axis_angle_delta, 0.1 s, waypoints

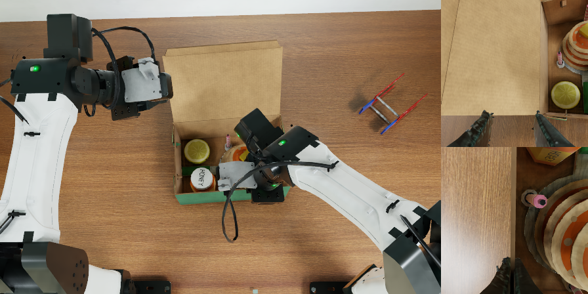R 222 -32 87, -3 24 -97, 100 7 -1, 2. L 366 149 265, 34 -62 -71, -93 -10 -36, 34. Camera 17 12 867, 36 3 -93, 0 -100 -3

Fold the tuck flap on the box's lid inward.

right position: -0.1 0.1 0.0; rotation: -0.02 -0.28 -0.96 0.3; gripper: 0.0
left position: 3.7 -0.6 1.8; rotation: 0.50 -0.86 0.09 6.9; gripper: 3.4
